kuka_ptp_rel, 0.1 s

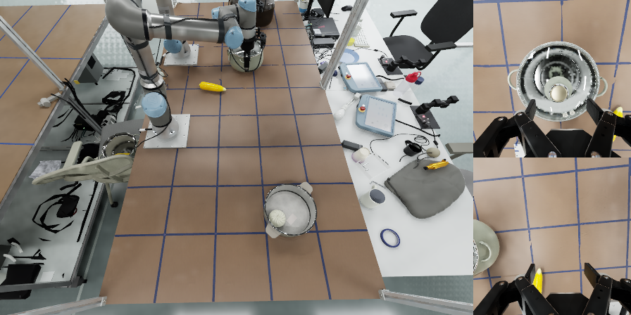R joints 103 -86 98 -105 -91 17, 482 -129 266, 2 0 -100, -7 -100 0, 88. L joints -88 -92 -105 -72 90 2, 498 260 238, 0 0 -100, 1 -100 0, 87. Camera 419 -1111 1005, 0 48 -88, 100 -1 -1

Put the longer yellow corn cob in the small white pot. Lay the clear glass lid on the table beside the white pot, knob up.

R: PTP_REL {A1 1.79, A2 0.07, A3 2.40, A4 -2.28, A5 0.07, A6 2.55}
